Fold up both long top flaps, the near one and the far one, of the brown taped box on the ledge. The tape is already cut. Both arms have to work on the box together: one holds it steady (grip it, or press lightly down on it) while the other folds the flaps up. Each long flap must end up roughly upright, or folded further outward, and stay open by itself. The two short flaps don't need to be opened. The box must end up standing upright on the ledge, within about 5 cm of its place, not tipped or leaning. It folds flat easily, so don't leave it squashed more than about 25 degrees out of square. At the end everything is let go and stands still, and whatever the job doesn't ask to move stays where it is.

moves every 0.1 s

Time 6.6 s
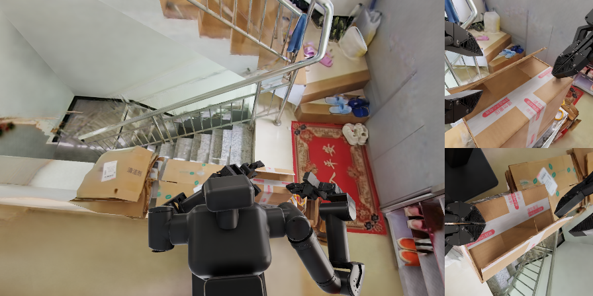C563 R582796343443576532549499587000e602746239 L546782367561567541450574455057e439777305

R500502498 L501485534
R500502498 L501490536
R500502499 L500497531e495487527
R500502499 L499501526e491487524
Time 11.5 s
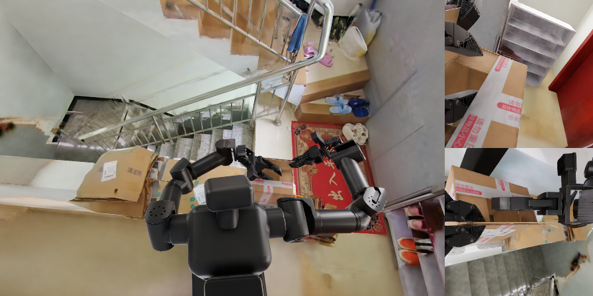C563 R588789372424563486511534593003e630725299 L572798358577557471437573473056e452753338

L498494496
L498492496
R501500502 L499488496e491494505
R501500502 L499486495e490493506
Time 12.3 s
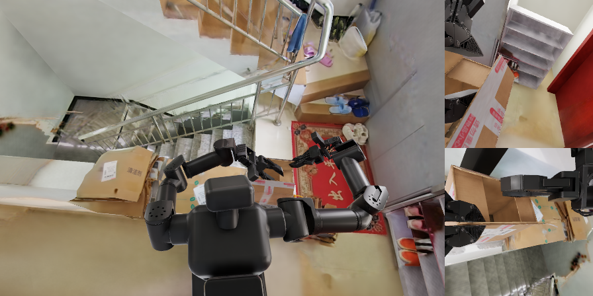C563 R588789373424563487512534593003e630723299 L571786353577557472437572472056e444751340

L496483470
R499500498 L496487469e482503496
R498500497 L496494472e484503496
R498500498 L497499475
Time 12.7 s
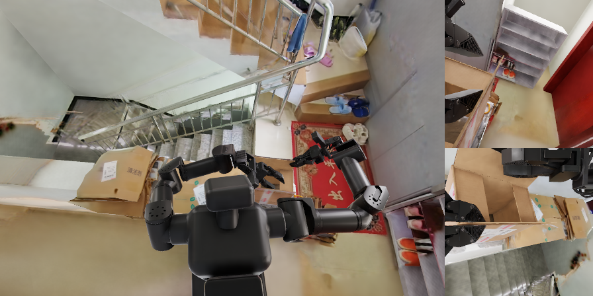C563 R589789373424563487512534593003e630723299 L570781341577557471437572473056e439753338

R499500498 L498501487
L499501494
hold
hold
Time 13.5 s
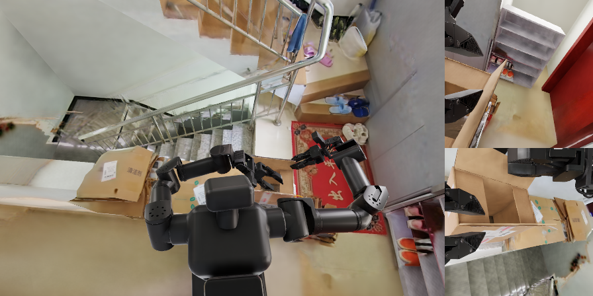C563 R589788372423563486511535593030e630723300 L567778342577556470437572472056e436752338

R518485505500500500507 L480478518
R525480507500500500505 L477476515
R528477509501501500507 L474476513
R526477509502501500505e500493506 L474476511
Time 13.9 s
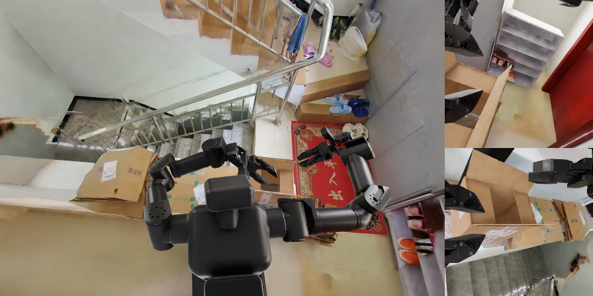C563 R598781374423563485511535593036e630722301 L558769346577556470437572472056e429748340

R520482507501501500505e500493506 L479482508
R515486505 L485487506
R507493503 L492494503
R503498502 L497497503
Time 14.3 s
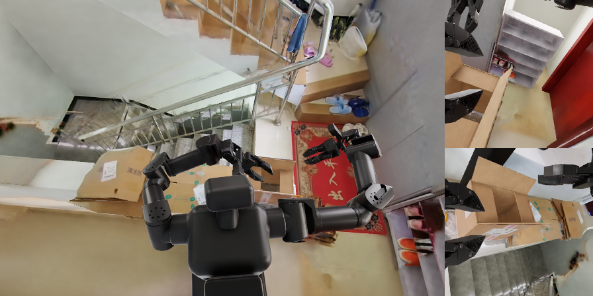C563 R603776375423563486512534593040e630721303 L553765348577556471437572473056e425747339

L499499502
L499499502
L499499502
L499499502
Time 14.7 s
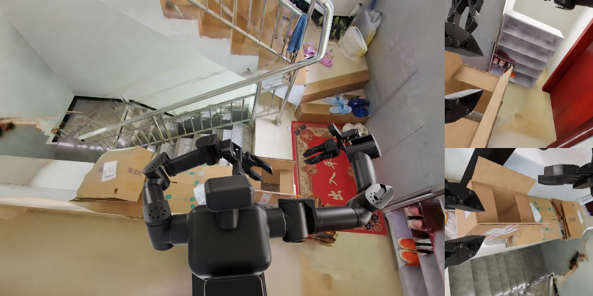C563 R604776375423563486512534593040e630721303 L553765348577556471437572473056e425746340

hold
hold
hold
hold
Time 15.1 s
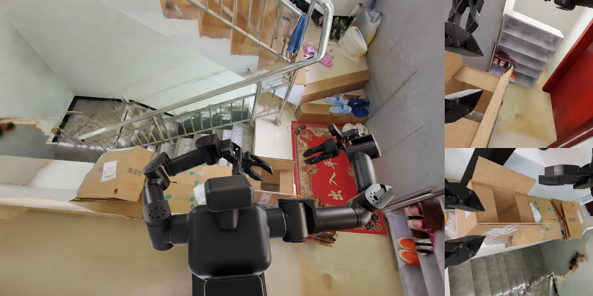C563 R604776375423563486511534593040e630721303 L553765348577556471437573473056e425746340

hold
hold
hold
hold
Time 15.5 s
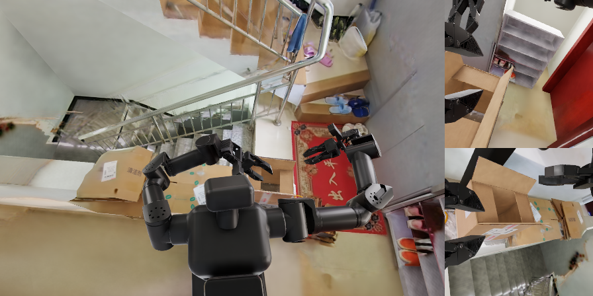C563 R604776375423563486511534593040e630721303 L553765348577556471437573473056e425746340

done
